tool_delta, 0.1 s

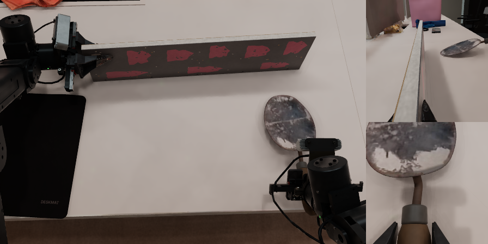R 259 807 251, 0 79 61, 100 0 0, 28. L -156 752 503, 100 -1 6, 6 1 -100, 13. Camera 856, 1 91 41, 100 -1 0

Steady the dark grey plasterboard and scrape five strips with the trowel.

R539495534501506499495 L500501503499500500487
